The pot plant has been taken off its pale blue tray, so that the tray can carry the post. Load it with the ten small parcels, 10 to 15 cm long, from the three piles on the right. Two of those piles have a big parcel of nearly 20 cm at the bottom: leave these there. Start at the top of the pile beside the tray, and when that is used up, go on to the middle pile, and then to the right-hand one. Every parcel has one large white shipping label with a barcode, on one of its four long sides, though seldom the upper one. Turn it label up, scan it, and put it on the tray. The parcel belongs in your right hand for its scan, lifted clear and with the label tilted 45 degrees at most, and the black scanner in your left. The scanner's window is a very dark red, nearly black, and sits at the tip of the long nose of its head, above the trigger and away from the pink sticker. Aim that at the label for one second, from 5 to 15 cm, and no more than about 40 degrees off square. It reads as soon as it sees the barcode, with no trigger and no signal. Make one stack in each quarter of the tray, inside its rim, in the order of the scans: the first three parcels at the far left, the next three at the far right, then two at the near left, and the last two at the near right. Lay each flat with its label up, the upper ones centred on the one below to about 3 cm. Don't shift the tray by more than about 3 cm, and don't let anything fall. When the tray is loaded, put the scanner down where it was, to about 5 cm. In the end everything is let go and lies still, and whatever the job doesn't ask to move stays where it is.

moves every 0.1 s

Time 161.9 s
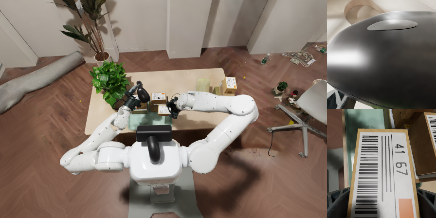C561 R505773398459589521511482598064e586675345 L462734421547493588549585480050e380738303

R475490496482521502490e486506517 L538500504
R482493498487515501490 L524501503500500500490
R488495500492509501490 L516502503
R495498501497504501490 L508500502
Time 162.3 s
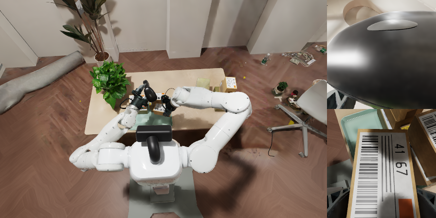C561 R499771396460591513531500595064e582677350 L471734422547493588549585480050e385745308

R498499501 L503500500
hold
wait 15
R494504500500499500490 L492500498
R489508500500497501490 L483499496
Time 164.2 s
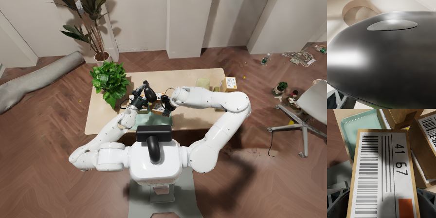C561 R497771397460590513530499595064e581678351 L469735421548494588549585480050e384743306

R475519498499494502490 L462496493
R465527497499492503490 L447495490
R456535494499489504490 L434495488
R452538494499488505490 L429495486
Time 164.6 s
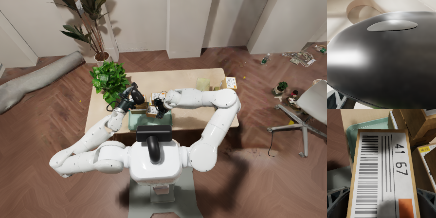C561 R482781397453588509518500598064e571684359 L447733416547493588550584480050e373725296

R450540492498488505490 L434496488e487451464
R450540493499488504490 L440496488e508507446
R451540493500488504490e461538518 L442494491e513522447
R453539492500489504490e462539513 L450495495501495501490e510512465
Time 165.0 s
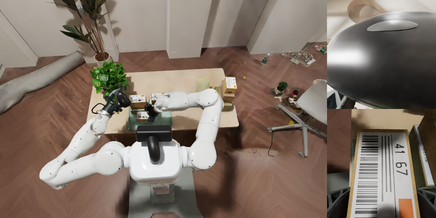C561 R463796396446584501502500600064e556696367 L428732411548494587549585479050e372718282

R463538492499491504490 L477496498
R473536493500493503490 L492498500
R486530496500497501490 L497499501
R494524495 L497499501
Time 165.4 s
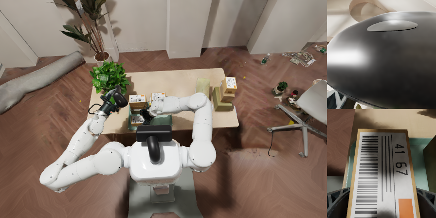C561 R454808394443582497494499600064e547706369 L425732411547494588549585480050e373719279

R499515497 L498499501
R500509498 L498499501
R500504499
R499502499
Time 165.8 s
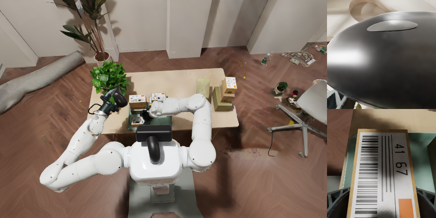C561 R453811394443582497494499600064e546708369 L424732411547494588549585480050e373718279

R499501499
hold
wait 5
R500501499500500500519
R500500499500500500519
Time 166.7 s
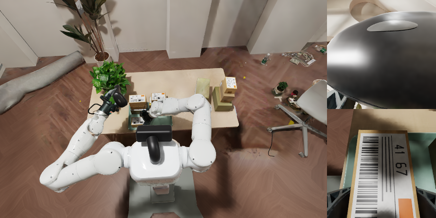C561 R453811394443582497494500600072e545709369 L424732411547494588549585480050e373719279

R500500500500500500516
hold
hold
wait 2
R503497500
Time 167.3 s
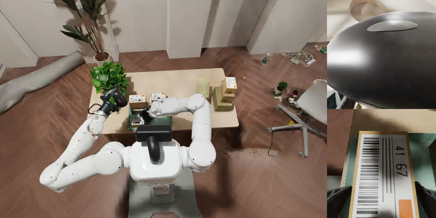C561 R453811393443582497494500600081e546708369 L424732411547494588549585480050e373719279

R505494500
R511486502
R515480503500501499500
R524475505501506495500
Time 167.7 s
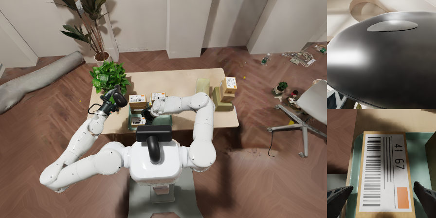C561 R458806393445584498496500600081e550704369 L424732411547494588549585480050e373719279

R531473504503511491500
R539472505507517486500
R545473505509522483500
R549475504512521483500
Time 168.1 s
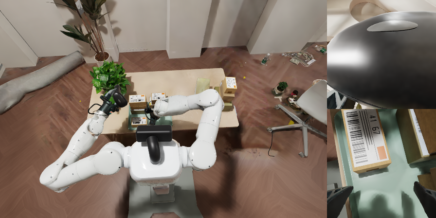C561 R476797396467592520522487597081e559694367 L424732411547493588549585480050e373719279

R551477505514519483500
R553478506516515485500
R553478507518511486500
R556481508518508486500
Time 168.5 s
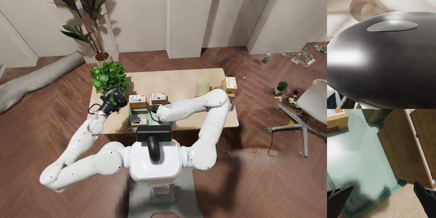C561 R498788400495588547535457583081e566691363 L424732411547493588549585480050e373719279

R556482508518505487500
R558482510518504488500
R558482510518502488500e516486488
R558482512517501488500e518485486
